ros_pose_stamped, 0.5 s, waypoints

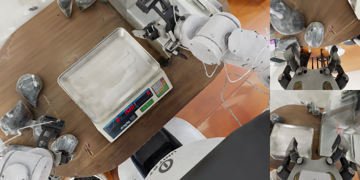R 457 -243 297, 82 12 -56, 17 -99 3, 120. L 339 262 117, 9 0 -100, -80 -60 -7, 103. Camera 225 -1 875, 14 -12 -98, -65 -76 0
right_pose: {position: {x: 0.4574, y: -0.2430, z: 0.2968}, orientation: {x: -0.879, y: -0.081, z: -0.469, w: 0.025}}
right_gripper: {position: 0.1202}
left_pose: {position: {x: 0.3390, y: 0.2621, z: 0.1170}, orientation: {x: -0.893, y: 0.448, z: -0.040, w: 0.018}}
left_gripper: {position: 0.1030}

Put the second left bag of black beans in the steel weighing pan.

left_pose: {position: {x: 0.3419, y: 0.2607, z: 0.0510}, orientation: {x: -0.893, y: 0.448, z: -0.028, w: -0.009}}
left_gripper: {position: 0.1019}
